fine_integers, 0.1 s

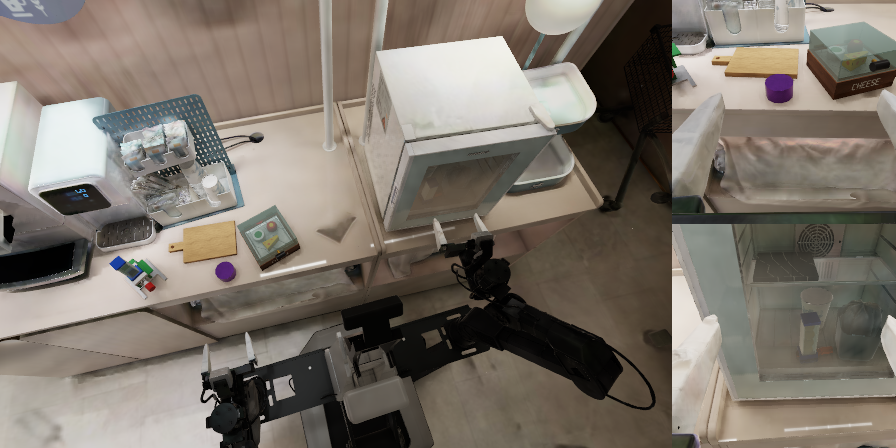R 250 -324 311, 99 -11 -7, -11 -99 -2, 98. L 129 330 205, 100 -1 -9, -1 -100 -1, 98. Camera -51 93 1136, 41 -12 -90, -28 -96 0
24969,-32390,31127,22517,-1458,20933,9800,12899,33029,20503,23187,-208,21190,9800

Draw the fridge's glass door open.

30036,-27992,32432,22312,-1853,20941,9800,12899,33029,20503,23187,-208,21190,9800
